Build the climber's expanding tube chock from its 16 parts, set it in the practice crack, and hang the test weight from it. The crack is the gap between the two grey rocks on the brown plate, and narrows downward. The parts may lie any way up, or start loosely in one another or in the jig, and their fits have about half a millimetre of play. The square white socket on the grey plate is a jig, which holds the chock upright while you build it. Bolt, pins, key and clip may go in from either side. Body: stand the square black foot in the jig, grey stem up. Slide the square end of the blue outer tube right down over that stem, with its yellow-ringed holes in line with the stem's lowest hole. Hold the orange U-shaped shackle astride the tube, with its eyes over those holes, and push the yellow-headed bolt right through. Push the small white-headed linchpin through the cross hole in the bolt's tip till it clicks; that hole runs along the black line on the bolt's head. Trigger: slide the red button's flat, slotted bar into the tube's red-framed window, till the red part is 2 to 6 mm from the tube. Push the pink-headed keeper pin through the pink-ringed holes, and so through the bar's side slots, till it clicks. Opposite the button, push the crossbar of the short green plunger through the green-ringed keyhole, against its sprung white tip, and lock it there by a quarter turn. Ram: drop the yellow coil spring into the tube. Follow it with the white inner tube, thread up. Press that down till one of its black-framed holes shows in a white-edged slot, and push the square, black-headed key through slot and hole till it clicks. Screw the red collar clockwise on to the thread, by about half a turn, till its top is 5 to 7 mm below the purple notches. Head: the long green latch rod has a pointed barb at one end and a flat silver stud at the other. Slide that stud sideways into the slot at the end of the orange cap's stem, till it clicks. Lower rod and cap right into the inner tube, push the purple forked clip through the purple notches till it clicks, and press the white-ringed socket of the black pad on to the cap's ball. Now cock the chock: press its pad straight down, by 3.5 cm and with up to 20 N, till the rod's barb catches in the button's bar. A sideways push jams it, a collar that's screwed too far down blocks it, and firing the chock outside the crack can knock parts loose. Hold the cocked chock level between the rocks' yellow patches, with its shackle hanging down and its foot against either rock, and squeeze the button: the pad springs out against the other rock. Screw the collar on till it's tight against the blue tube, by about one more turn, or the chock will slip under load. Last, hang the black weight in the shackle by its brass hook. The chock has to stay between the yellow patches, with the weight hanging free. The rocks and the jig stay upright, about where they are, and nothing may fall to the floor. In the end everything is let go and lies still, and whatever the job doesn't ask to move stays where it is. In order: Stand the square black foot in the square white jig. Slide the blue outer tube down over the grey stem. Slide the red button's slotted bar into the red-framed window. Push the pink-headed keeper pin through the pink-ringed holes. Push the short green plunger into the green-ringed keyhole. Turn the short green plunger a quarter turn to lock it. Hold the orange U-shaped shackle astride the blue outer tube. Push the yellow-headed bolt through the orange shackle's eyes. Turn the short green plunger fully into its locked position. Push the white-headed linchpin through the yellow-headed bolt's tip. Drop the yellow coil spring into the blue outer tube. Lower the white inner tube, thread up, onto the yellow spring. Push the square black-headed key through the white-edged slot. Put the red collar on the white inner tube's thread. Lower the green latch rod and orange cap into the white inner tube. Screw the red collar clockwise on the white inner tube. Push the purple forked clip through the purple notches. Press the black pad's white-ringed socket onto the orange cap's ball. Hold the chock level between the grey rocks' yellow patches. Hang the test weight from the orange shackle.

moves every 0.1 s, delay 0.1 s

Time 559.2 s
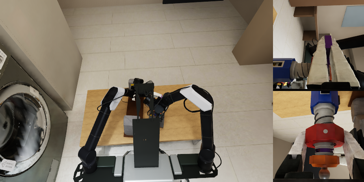C556 R530733375512584552402503518050 L536725390598499479498400498009

L498500492501499500492
L498500490
L499501488500501500492
L499501489
L499501494
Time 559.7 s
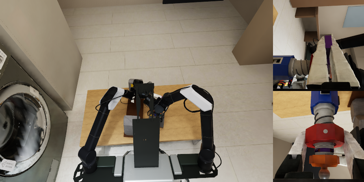C556 R530733375512585552402503518050 L535725387598499480499400496009

L500501497
hold
hold
R500500502 L500500498
R501500503 L499499496
R502500505 L499500495
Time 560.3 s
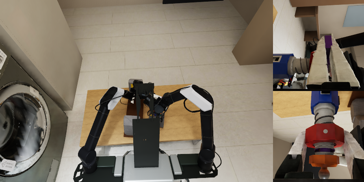C556 R530733375512584552402503517050 L535725386598499480499400496009

R502500506 L499500495
R502500505 L499500495
R501500502 L500500497
hold
hold
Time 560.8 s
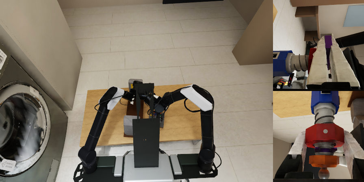C556 R530733376512585552401503517050 L535726385598500480499400496009

hold
R500500501500500500514 L500500500500501500514
R500500500500500500510 L500499500500500500508
R500500500500500500508 L500500500499500500505
R498500498
R498496496 L492501503
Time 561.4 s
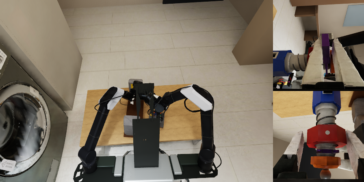C556 R531733377512585552402504517059 L535725385598499479499400496017

R497491494 L485500505
R496486490 L480500506
R494482488 L478501508
R494484490 L486501506
R495486492 L494501504
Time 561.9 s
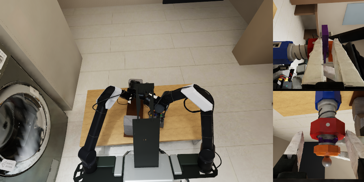C556 R531729373513585552402504518059 L529725386598499479498400496017

R496492495 L498501501
R497497497 L498501501
R498499498 L498501501
R498499498 L499500502
R498499498
R498499498
R498500499
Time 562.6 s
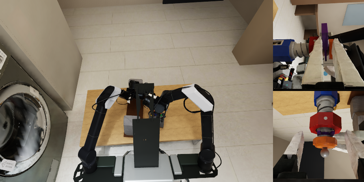C556 R530726372512585552402504517059 L528725386598499479499400497017

hold
hold
L496505503504497502500
L493510506507495504500
L484518510512492509500
L478524512516491513500
